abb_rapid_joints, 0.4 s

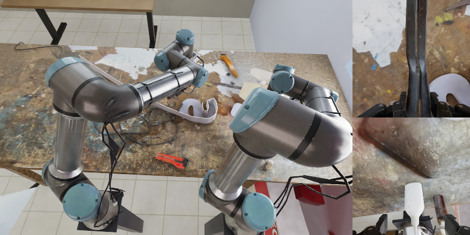R joints 61 -79 111 -81 -99 169, 323 -376 108, -64 18 -75, -27 -96 0, 88. L joints 51 -58 82 -113 -90 -184, 614 -25 96, -1 1 -100, -57 -82 0, 40. Camera -108 -26 993, 50 2 -86, 5 -100 0
T_ROB_R: MoveAbsJ [60.8,-78.9,110.8,-81.2,-98.9,169.4], vmax, fine, tool0;
T_ROB_R: g_MoveTo 87.6;
T_ROB_L: MoveAbsJ [51.1,-57.8,81.7,-113.3,-89.8,-184.4], vmax, fine, tool0;
T_ROB_L: g_MoveTo 39.8;

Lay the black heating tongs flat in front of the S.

T_ROB_R: g_MoveTo 87.5;
T_ROB_L: MoveAbsJ [35.3,-71.9,102.4,-120.0,-89.8,-176.5], vmax, fine, tool0;
T_ROB_L: g_MoveTo 0.0;
